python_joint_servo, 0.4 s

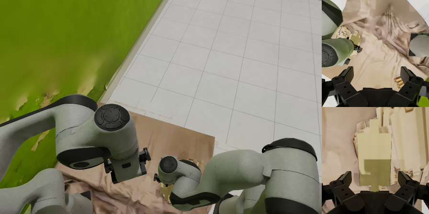R joints 2 -4 0 -161 -3 156 34, 136 -60 91, 1 -3 -100, -15 -99 3, 85. L joints 0 -40 1 -128 -1 87 45, 99 88 496, -4 1 -100, -32 95 2, 85. Camera -91 -14 1173, 54 0 -84, 1 -100 1
right.servo_j([0.036, -0.063, -0.003, -2.814, -0.046, 2.723, 0.598])
right.gripper.move(0.085)
left.servo_j([-0.007, -0.690, 0.018, -2.229, -0.018, 1.521, 0.779])
left.gripper.move(0.085)

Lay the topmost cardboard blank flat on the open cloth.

right.servo_j([0.034, -0.020, -0.005, -2.811, -0.057, 2.764, 0.606])
left.servo_j([-0.008, -0.678, 0.016, -2.192, -0.018, 1.492, 0.776])
